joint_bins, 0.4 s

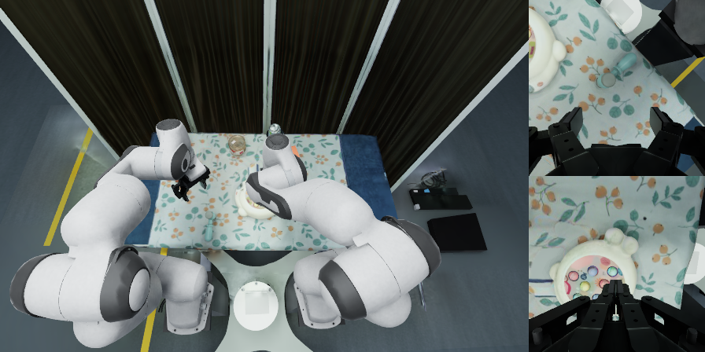R joints 11 -23 16 -158 8 136 64, 334 -93 203, 1 -2 -100, -100 -2 -1, 1. L joints -13 -27 8 -155 0 117 85, 318 210 233, -21 -4 -98, -68 72 11, 73. Camera -140 -29 1191, 48 -2 -88, -4 -100 1

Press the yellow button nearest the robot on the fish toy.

129 156 143 134 123 151 147 1 118 145 132 130 127 133 164 219
